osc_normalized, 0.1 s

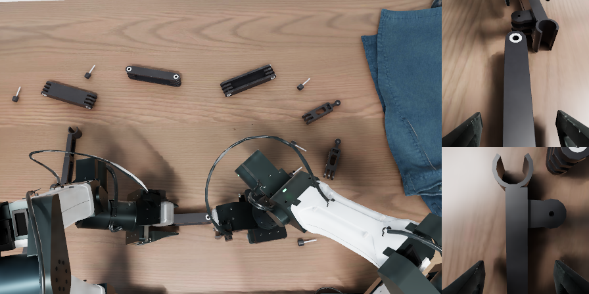R 176 -23 26, -6 33 -94, 98 19 1, 49. L 188 136 26, 1 -81 -59, -100 -2 0, 56. Camera 30 19 907, 34 1 -94, -2 -100 -2

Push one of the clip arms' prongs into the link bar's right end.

[0.007, 0.004, 0.001, 0.006, -0.004, -0.004, 0.24, 0.000, 0.000, 0.000, 0.000, 0.000, 0.000, 0.09]
